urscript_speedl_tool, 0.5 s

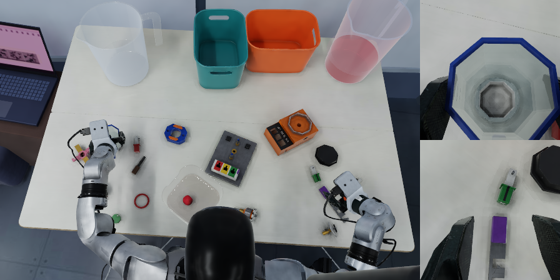R 367 898 251, -31 73 60, 79 -14 59, 48. L -303 921 423, -16 65 74, 98 -1 22, 69. Camera 990, 1 91 41, 100 -1 0

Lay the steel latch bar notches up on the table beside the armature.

speedl(in_tool([-0.049, 0.012, 0.018, -0.01, -0.05, 0.24]), a=5) # right
rq_move(109) # right
speedl(in_tool([0.000, 0.000, 0.000, 0.00, 0.00, 0.00]), a=5) # left
rq_move(92) # left
